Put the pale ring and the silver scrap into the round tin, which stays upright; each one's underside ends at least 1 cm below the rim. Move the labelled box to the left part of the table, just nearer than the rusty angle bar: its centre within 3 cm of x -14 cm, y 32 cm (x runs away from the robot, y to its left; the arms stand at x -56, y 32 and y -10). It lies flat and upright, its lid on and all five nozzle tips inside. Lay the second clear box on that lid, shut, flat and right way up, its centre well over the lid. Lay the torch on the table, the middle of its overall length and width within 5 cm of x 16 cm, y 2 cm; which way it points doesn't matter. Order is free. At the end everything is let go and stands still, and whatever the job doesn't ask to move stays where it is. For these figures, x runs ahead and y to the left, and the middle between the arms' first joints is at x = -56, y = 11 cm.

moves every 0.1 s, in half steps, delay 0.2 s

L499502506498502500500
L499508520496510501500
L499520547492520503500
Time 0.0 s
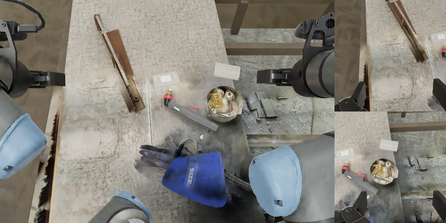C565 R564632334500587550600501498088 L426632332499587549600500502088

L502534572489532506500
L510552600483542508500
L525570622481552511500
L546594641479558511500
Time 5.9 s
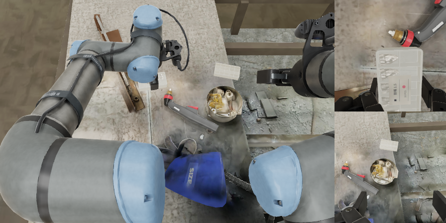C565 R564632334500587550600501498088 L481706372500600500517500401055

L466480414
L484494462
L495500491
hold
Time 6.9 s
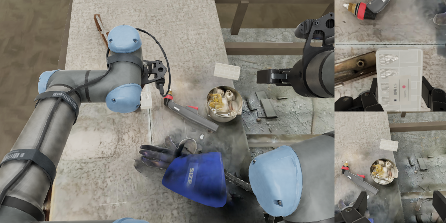C565 R564632334500587550600501498088 L469704354500600501512501401055

L357646417498510500490
L405600431500508500490
L456546464
L491512491
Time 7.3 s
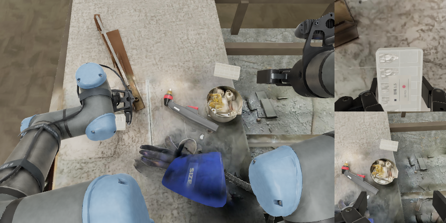C565 R564632334500587550600501498088 L446728343500600500507500400055

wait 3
L500504502
L500508502
L500516500
L502518498
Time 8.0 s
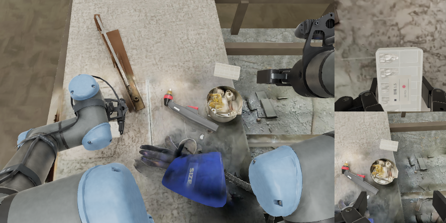C565 R564632334500587550600501498088 L442732340500600500506500400055

L502516498
L502510500
L500504500500500500517
L502502498500500500517
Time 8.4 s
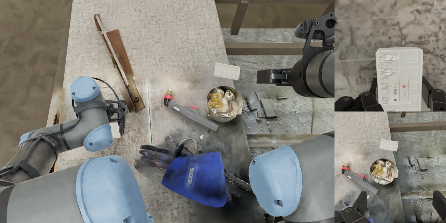C565 R564632334500587550600501498088 L442734340500600500506500400055

L502488498500500500517
L502476498500500500511
L500466500
L500464502
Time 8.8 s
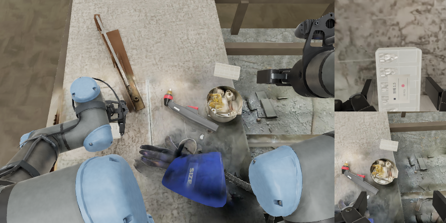C565 R564632334500587550600501498088 L443734340500600500506500400072

L500468502
L500468500
L500468500
L500464500
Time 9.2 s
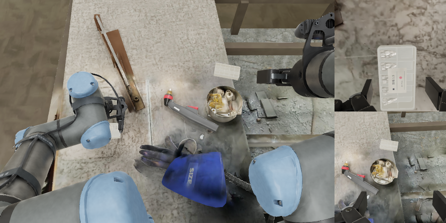C565 R564632334500587550600501498088 L443728340500600500506500400072

L500464502
L500466500
L500466502
L500466500
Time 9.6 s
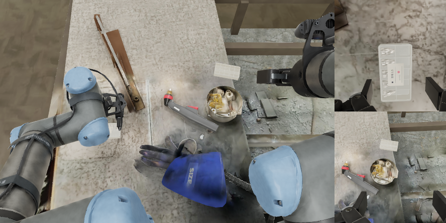C565 R564632334500587550600501498088 L443722340500600500506500400072

L500464502
L500474500
L500486500
hold
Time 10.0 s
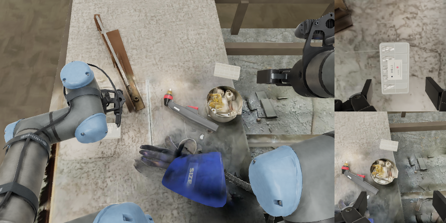C565 R564632334500587550600501498088 L443715340500600500506500400072

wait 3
L501498508
L508494525
L519488552500504500500
L533482578
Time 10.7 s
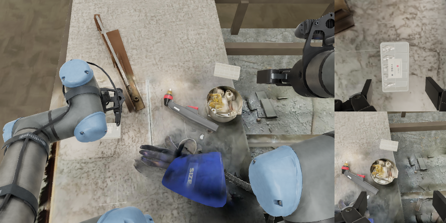C565 R564632334500587550600501498088 L443715341500600501506501400072

L549480604498508500500
L568480624498508500500
L590484639498510500500
L614488645500510500500
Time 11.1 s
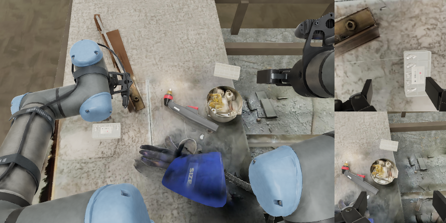C565 R564632334500587550600501498088 L449711356500600500503500400072

L638496648500512500500
L660506643500512500500
L681516634500512500500
L699528619500512500500
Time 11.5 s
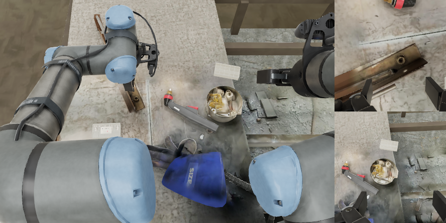C565 R564632334500587550600501498088 L474709385500600500495500400072

L710536599500512500500
L717544580498512500500
L714550556498512500500
L707554535498512500500
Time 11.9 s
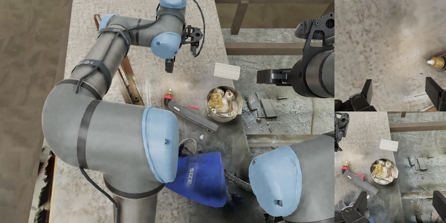C565 R564632334500587550600501498088 L511714405500600500488500401072

L690554515500510500500
L668552502500508500500
L636546493500506500500
L602536492
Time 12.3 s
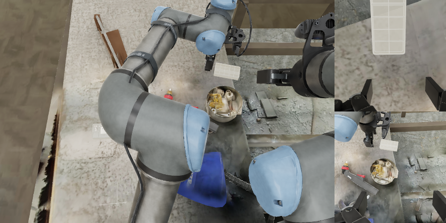C565 R564632334500587550600501498088 L542722409500600500482500402072

L562524493
L528514496
L508506497
L502504498
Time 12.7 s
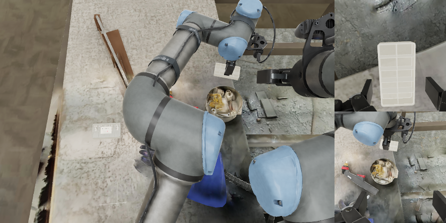C565 R564632334500587550600501498088 L559727408500600500479500402072

L500504498
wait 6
L500514500
L500526500
L500534500
L500528500500498500500
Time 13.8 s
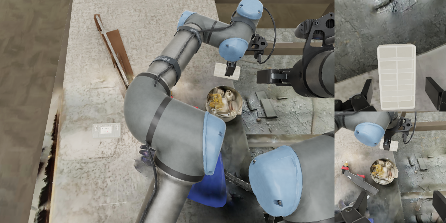C565 R564632334500587550600501498088 L560730408500600500480500402072

L500524500
L500522500
L500516500
L500510500
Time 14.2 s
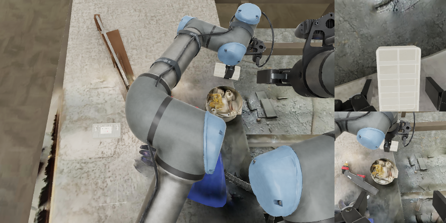C565 R564632334500587550600501498088 L560734408500600500480500402072

L500504500500500500460
L500504500500500500460
L500502500500500500460
L500502500498500500460
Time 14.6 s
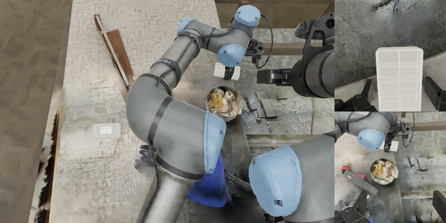C565 R564632334500587550600501498088 L560735408500600500480500402055

L500490500498500500460
L500478500500500500460
L500466500
L500458502
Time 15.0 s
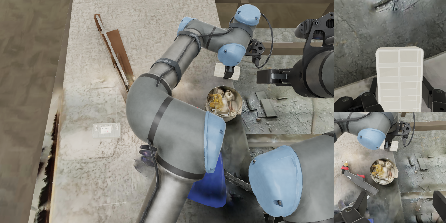C565 R564632334500587550600501498088 L560734408500600499480499402055

L500460500
L502460502
L502460502
L502458502
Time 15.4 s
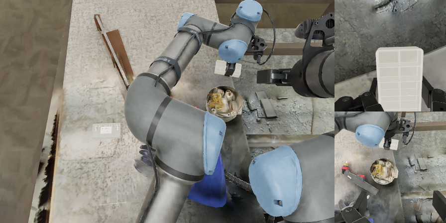C565 R564632334500587550600501498088 L560728408500600500480500402055

L500470502
L500482502
L500492502
L500492502
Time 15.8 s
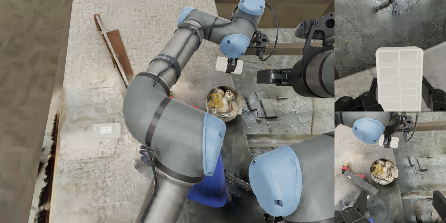C565 R564632334500587550600501498088 L560724408500600500480500402055

L500494502
hold
hold
hold
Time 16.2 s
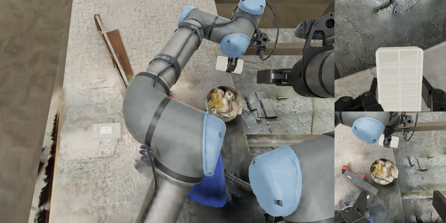C565 R564632334500587550600501498088 L560723408500600500480500402055

hold
L492496501
L466490503500498500490
L428480506
L388472508498494500490
L355464504500492500490
L327460494500490500490
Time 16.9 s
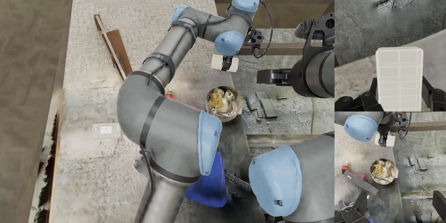C565 R564632334500587550600501498088 L549720409500600500482500402055

L307460477500492500490
L292460459500490500490
L283464438500490500490
L282468418500488500490
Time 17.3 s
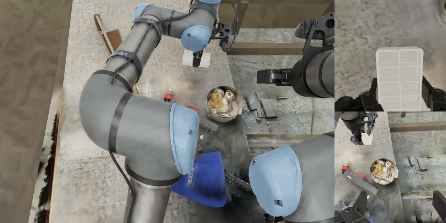C565 R564632334500587550600501498088 L521714407500600500487500401055

L291476394500488500490
L304486374500488500490
L323496362500488500490
L344506353500490500490
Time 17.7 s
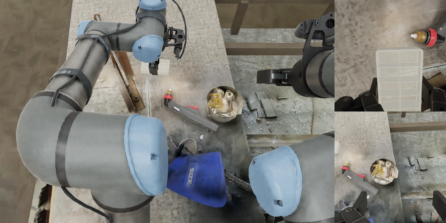C565 R564632334500587550600501498088 L483708391500600500494500400055

L368514351500490500490
L392522354500490500490
L416526364500490500490
L436528378500492500490
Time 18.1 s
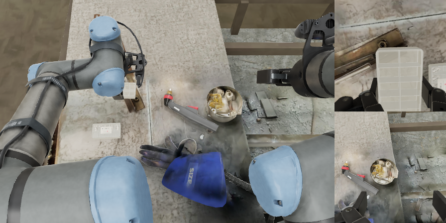C565 R564632334500587550600501498088 L453709362500600500501500400055

L455526397
L469522424500496500490
L483514454
L493508481
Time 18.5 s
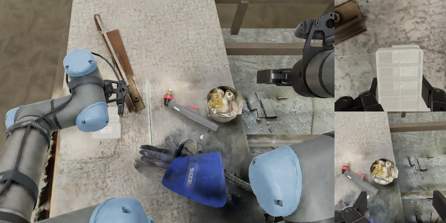C565 R564632334500587550600501498088 L443714343500600500505500400055

L499504494
hold
hold
hold
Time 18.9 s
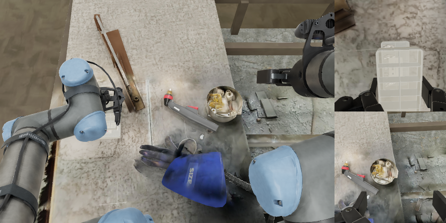C565 R564632334500587550600501498088 L442714340500600500506501400055

hold
L500514500
L500526500
L500534500
L500534498
L500524500
L500526500
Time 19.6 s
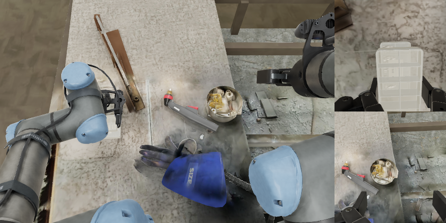C565 R564632334500587550600501498088 L442718340500600501506501400055

L500528500
L502536498
L502534498
L500524500
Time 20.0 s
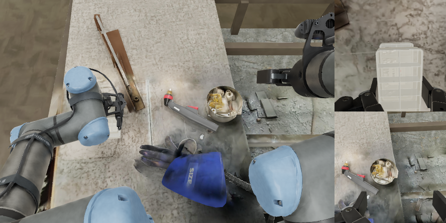C565 R564632334500587550600501498088 L442724340500600501506501400055

L500520500
L500518500
L502516498
L502510500
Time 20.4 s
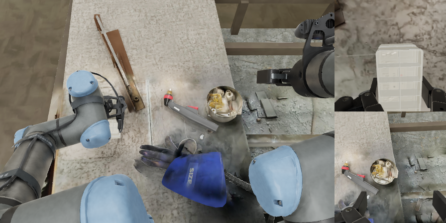C565 R564632334500587550600501498088 L442728340500600500506501400055

L500504500500500498532
L500502500500500498532
L500488500500500500532
L502476500498500500525
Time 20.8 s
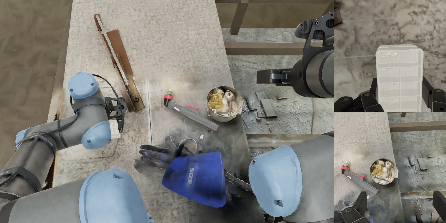C565 R564632334500587550600501498088 L442729340500600500506500400063

L500466500500500500513
L500466502
L500466502
L500464502
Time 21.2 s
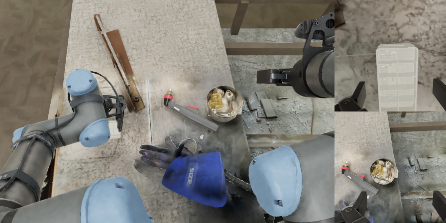C565 R564632334500587550600501498088 L442725340500600500506500400087

L500464500
L500464502
L500478502
L500488502
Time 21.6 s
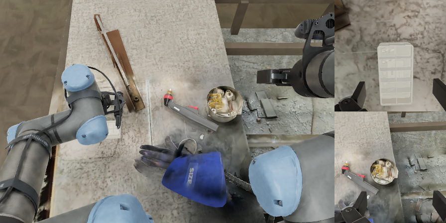C565 R564632334500587550600501498088 L442719340500600500506500400087

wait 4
R491508509498496498500
R471534536493486495500
R437574572484472490500
R405620600475456483500
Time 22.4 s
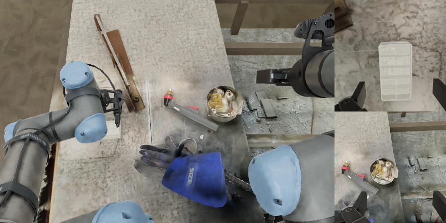C565 R562633336500587549600500501088 L442717340500600500506500400087

R379662612469446480500
R362700609467436478500
R356726593465432481500
R358742567465430483500
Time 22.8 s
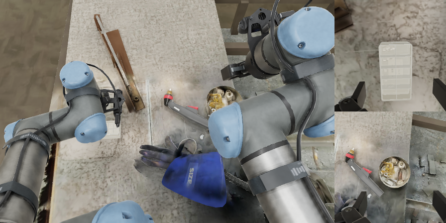C565 R543659355497594533594492532088 L442717340500600500506500400087

R368746541466432485500
R387734514468438486500
R408706495472446490500
R435662485477460493500
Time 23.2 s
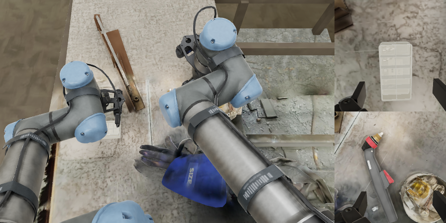C565 R521697364497599513575493566088 L442717340500600500506500400087

R462604485485474496500
R483548492493488497500
R494510499
hold
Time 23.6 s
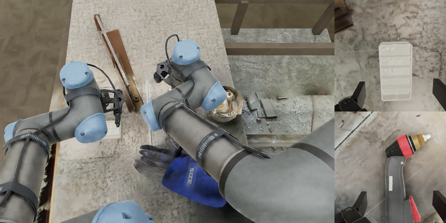C565 R510724362500600500557500582088 L442717340500600500506500400087

hold
hold
R500514498500500500463
R500526498500498500463
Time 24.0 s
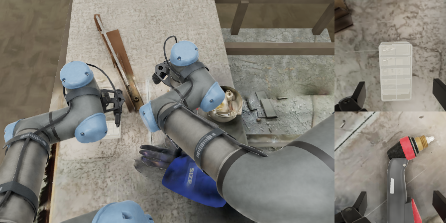C565 R510724362500600500556500583088 L442717340500600500506500400087

R500534498500498500463
R500534498500496500478
R500530498500498500493
R500526498
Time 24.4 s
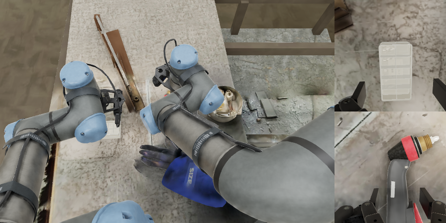C565 R510729362500600500555500583051 L442717340500600500506500400087

R498520498
R500514498
R500510500
R500504500500500500460
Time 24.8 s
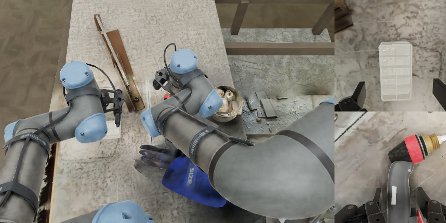C565 R510732362500600500555500584051 L442717340500600500506500400087

R500504500498500500460
R500502500500500500460
R500502500500500500465
R500502500500500500471
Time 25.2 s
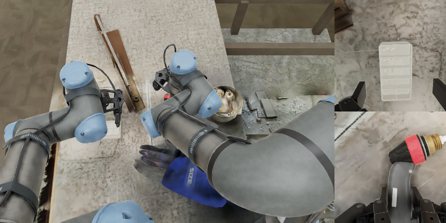C565 R510733362500600500555500584030 L442717340500600500506500400087

R500500500500500500471
R500488498500500500471
R500476500
R500466500
